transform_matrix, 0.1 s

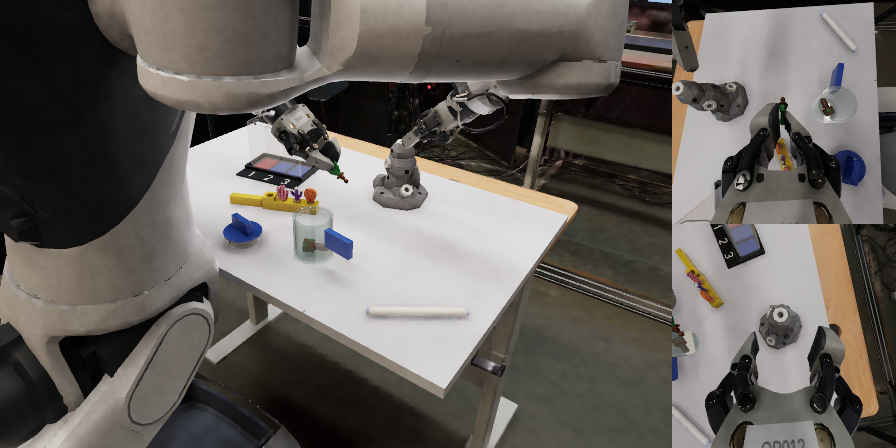R 541 -120 127, 15 69 -71, 98 -21 0, 71. L 369 -50 118, 12 -77 -63, -99 -9 -8, 4. Camera -253 -539 490, 67 52 -53, 61 -79 0
right matrix: 0.149 0.978 0.146 0.541 0.693 -0.208 0.690 -0.120 0.705 -0.001 -0.709 0.127; gripper: 0.071
left matrix: -0.002 -0.993 0.121 0.369 -0.635 -0.092 -0.767 -0.050 0.773 -0.079 -0.630 0.118; gripper: 0.004

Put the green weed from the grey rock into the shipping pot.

right matrix: 0.142 0.980 0.137 0.539 0.695 -0.198 0.691 -0.118 0.705 -0.003 -0.709 0.127; gripper: 0.072
left matrix: -0.091 -0.996 0.005 0.342 -0.686 0.059 -0.725 -0.058 0.722 -0.070 -0.689 0.125; gripper: 0.000
